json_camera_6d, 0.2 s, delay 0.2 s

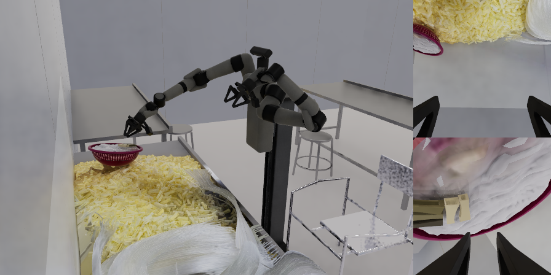R -417 -15 1901, -62 78 1, -28 -22 -93, 27. L 106 -156 1625, -73 68 -2, 34 34 -88, 89. Camera 932, 0 -94 -34
{"right": {"position": [-0.417, -0.015, 1.901], "rotation": [0.728, 0.585, -0.357, -0.283, -0.217, -0.934], "gripper": 0.027}, "left": {"position": [0.106, -0.156, 1.625], "rotation": [0.595, 0.648, 0.476, 0.338, 0.336, -0.879], "gripper": 0.089}}

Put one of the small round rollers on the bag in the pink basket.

{"right": {"position": [-0.318, -0.034, 1.904], "rotation": [0.819, 0.530, -0.221, -0.203, -0.092, -0.975], "gripper": 0.027}, "left": {"position": [0.106, -0.156, 1.625], "rotation": [0.595, 0.648, 0.476, 0.338, 0.336, -0.879], "gripper": 0.089}}
